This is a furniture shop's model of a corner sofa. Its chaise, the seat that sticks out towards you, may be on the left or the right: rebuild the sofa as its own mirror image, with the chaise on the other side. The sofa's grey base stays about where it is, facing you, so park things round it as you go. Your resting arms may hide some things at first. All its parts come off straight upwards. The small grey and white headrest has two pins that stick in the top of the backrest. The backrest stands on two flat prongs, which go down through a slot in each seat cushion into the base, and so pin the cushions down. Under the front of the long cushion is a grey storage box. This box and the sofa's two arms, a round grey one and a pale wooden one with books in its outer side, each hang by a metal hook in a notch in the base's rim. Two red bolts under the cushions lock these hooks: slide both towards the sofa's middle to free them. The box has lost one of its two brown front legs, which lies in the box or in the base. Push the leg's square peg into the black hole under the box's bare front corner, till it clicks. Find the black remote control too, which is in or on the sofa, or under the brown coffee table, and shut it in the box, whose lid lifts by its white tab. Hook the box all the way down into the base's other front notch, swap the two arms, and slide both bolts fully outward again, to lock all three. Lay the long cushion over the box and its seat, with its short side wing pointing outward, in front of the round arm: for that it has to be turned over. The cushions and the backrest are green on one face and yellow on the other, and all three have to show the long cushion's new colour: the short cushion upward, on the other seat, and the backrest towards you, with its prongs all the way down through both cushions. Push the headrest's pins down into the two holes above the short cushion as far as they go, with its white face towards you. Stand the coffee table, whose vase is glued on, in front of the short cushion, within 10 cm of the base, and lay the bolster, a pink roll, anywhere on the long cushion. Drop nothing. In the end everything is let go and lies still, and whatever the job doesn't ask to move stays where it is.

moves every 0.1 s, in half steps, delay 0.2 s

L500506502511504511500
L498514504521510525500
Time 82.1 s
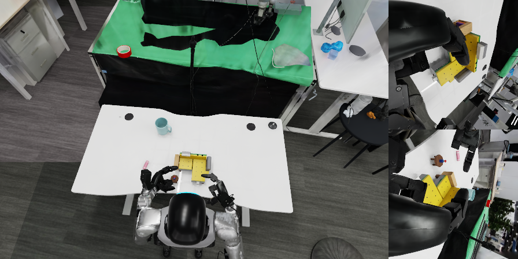C559 R515765325400505504502473596102e547761257 L482771341598478500494472404100e449766276

L498516504530514532500
L498516504532514536500
L498516504532514536500
L498518504532514536500
L498518504532514534493
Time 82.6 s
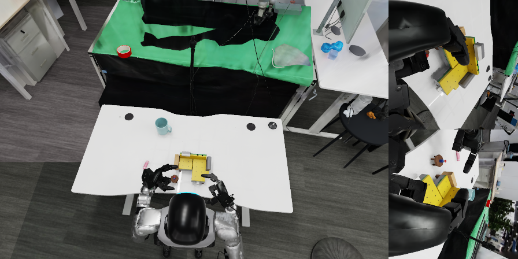C559 R515765325400505504502473596102e547761257 L482773342600495492491484402100e446765278

L498518504532514536493
L496518504532514536492
L496518506532514536495
L496518506532514536494
L494516506532514536495
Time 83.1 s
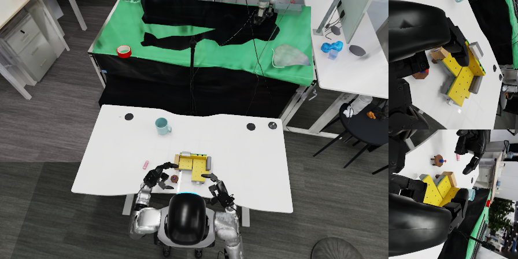C559 R515765325400505504502473596102e547761257 L482777343595526483481506402094e443764282

L494516506532514536493
L494516508534512536495
L496516508534512536494
L496516508534514536495
L494516508532514536493
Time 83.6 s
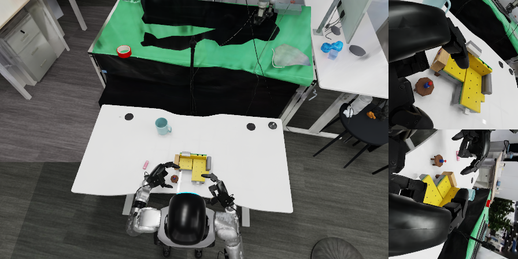C559 R515765325400505504502473596102e547761257 L482781344582554483467521408086e441763285

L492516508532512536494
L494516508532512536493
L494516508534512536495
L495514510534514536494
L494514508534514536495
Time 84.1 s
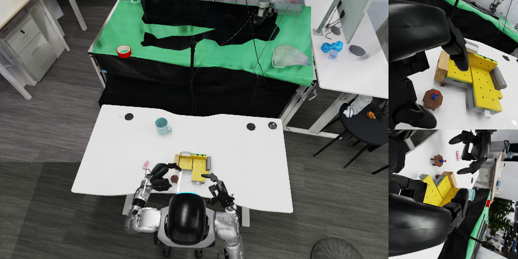C559 R515765325400505504502473596102e547761257 L481785345563577491450531419078e439762287

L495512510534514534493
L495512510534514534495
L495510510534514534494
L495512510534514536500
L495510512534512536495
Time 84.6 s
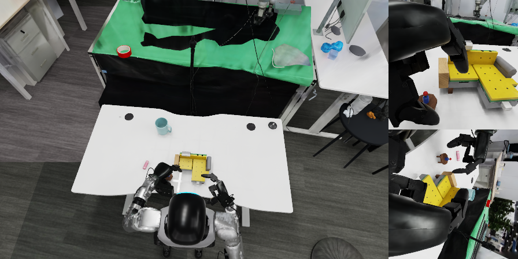C559 R515765325400505504502473596102e547761257 L481789346540591505433533433070e438761289

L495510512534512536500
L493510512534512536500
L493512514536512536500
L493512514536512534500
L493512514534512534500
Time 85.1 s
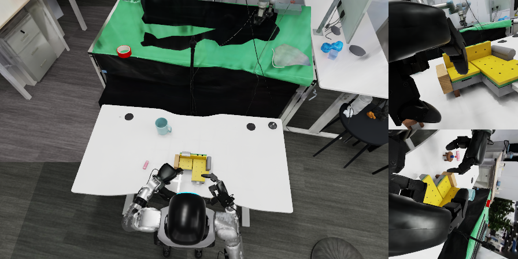C559 R515765325400505504502473596102e547761257 L481792347517596524418527449066e437760289

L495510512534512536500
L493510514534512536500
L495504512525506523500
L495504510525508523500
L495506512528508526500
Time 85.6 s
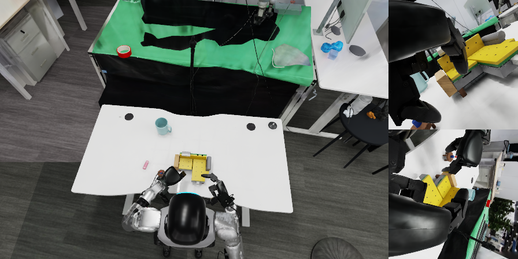C559 R515765325400505504502473596102e547761257 L481796348497590544408515463066e437760289

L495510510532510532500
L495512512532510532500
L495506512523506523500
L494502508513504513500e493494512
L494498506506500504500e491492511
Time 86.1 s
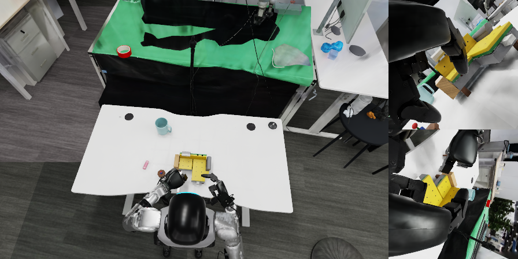C559 R515765325400505504502473596102e547761257 L481798349484577561404502473066e438761289

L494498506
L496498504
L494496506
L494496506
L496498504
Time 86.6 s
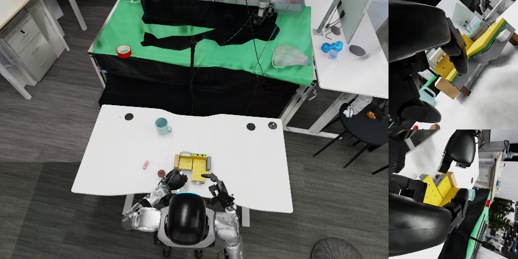C559 R515765325400505504502473596102e547761257 L481799349483575564403499475066e437760290

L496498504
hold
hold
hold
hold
